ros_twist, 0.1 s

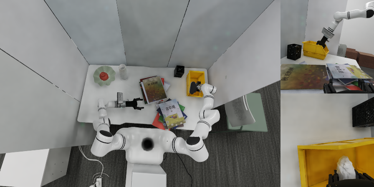R 510 -444 77, 42 -9 -90, 90 -7 43, 37. L 303 47 132, 13 -97 -22, -97 -17 16, 62. Camera 16 49 1310, 30 1 -95, 6 -100 0

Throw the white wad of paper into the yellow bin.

right_twist: {linear: {x: -0.011, y: 0.004, z: -0.017}, angular: {x: 0.00, y: 0.00, z: 0.00}}
right_gripper: {position: 0.031}
left_twist: {linear: {x: 0.000, y: 0.000, z: 0.000}, angular: {x: 0.00, y: 0.00, z: 0.00}}
left_gripper: {position: 0.062}
